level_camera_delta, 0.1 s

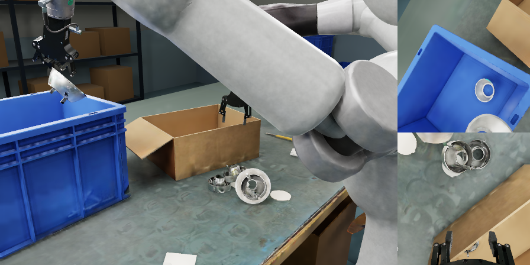R 108 313 1008, -11 99 -9, -99 -10 13, 56. L -313 129 760, -31 89 33, 93 36 -10, 5. Camera 479, 0 33 94, 100 0 0

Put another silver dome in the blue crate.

R495502471505476496501 L442523484502494498495
